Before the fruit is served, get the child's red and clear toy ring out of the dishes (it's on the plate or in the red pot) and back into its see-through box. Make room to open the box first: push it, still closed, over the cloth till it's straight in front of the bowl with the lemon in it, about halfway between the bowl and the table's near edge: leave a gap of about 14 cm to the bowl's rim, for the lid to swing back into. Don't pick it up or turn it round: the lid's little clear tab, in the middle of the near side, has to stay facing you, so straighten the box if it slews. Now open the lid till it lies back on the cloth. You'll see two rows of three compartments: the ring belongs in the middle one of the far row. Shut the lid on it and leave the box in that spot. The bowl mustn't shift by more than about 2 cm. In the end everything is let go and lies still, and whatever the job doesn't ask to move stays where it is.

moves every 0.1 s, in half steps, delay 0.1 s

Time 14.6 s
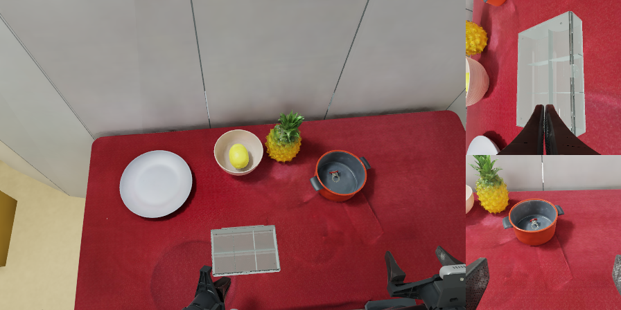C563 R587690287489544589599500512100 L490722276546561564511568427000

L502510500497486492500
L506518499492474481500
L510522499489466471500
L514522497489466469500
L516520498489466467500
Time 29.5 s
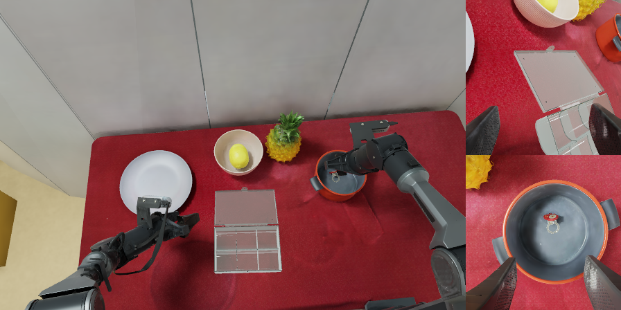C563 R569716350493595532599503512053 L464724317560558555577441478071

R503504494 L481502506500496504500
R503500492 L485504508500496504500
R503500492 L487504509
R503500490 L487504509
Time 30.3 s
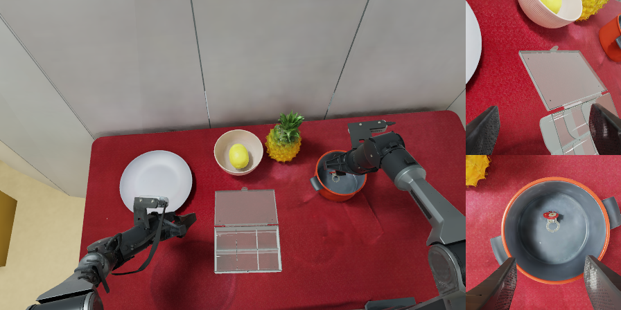C563 R569717350494595530599503512053 L462724317559559555578442479071

L496502502
hold
hold
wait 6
R505526515494488499489
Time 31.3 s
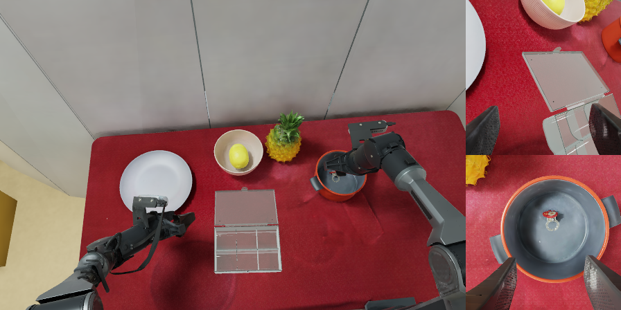C563 R569717349494595530599502512053 L461724317558560555579443479071

R509552529490474497489
R507550527490476499494
R501552528496484502500
R497548528500492502500
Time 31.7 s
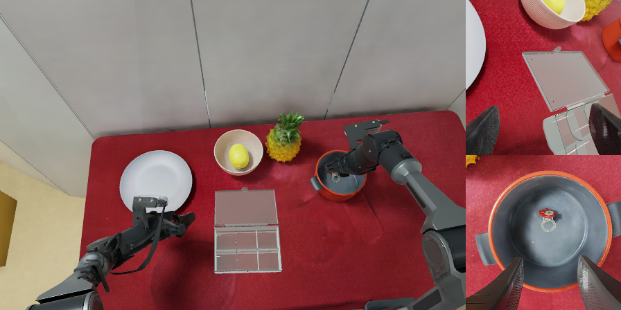C563 R571724351494597523597501523042 L461724317558560555579443479071

R495548530
R496534522
R496530518
R496528516
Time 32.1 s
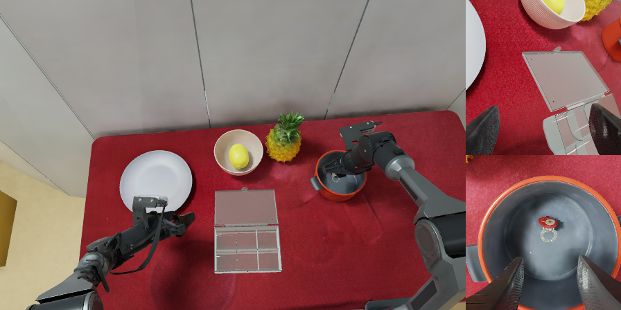C563 R571731354493597523597501525042 L461724317558560555579443479071

R499530514
R499530512
R499528510
R497526510
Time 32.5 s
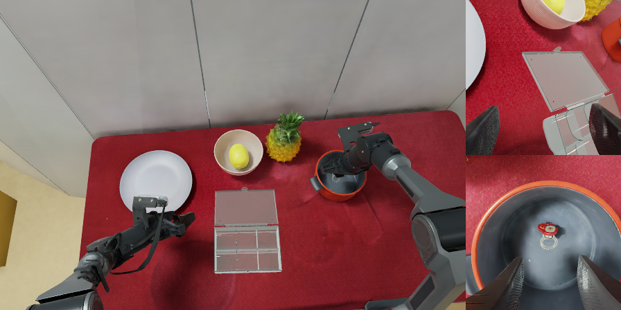C563 R570734355493597523597501525042 L461724317558560555579443479071

R497524508
R497524508
R499520506
R499514506
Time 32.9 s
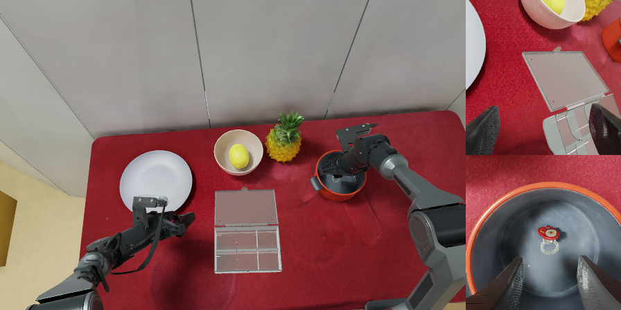C563 R570737356493597523597501525042 L461724317558560555579442479071

R500510504
R500508504
R500508504
R500508504
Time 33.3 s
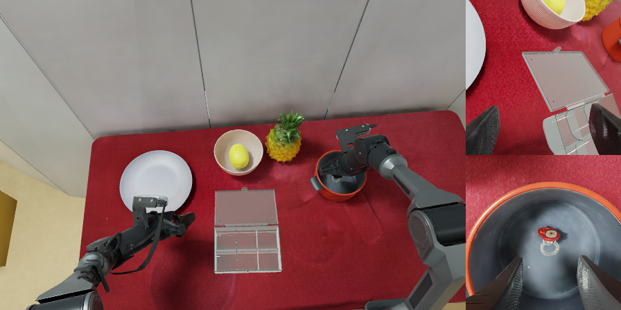C563 R570738356493597523597501525042 L461724317558560555579442479071

R500506504
R498504502
hold
hold
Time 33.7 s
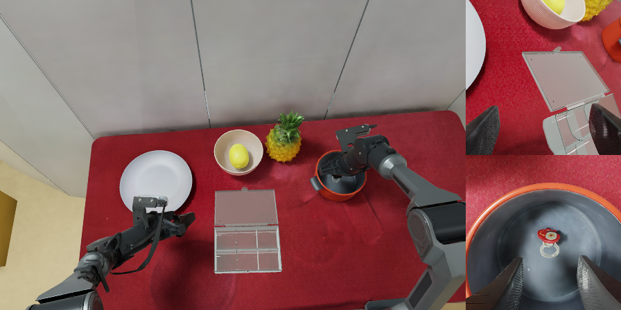C563 R570739356492597523597502525042 L461724317558560555579442479071

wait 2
R499522506
R499542510
R499546510
R499542508
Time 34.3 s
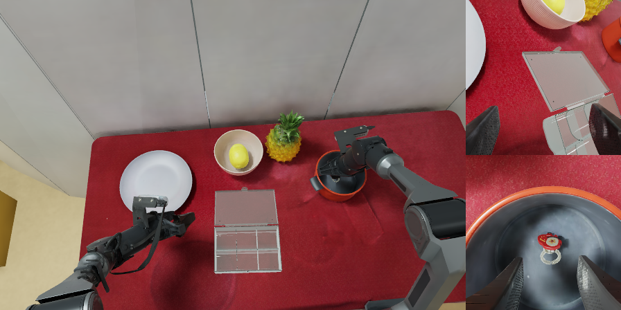C563 R570742358492597523597502525042 L461724317558560555579442479071

R499534508
R499530508
R499524506
R502516504
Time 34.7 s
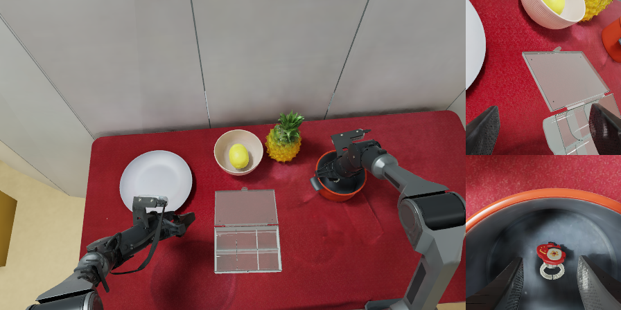C563 R569749359492597523597502525042 L461724317558560555579442479071

R502512504
R502514504
R502516504
R501516506
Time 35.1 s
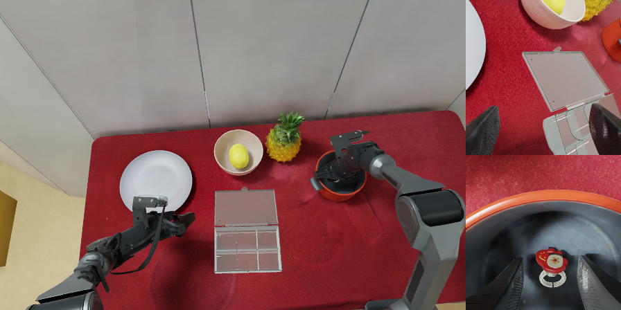C563 R569751359492597523597502525042 L461724317558560555579442479071

R502510504
R502504504
R500500504
R502498502502498500495
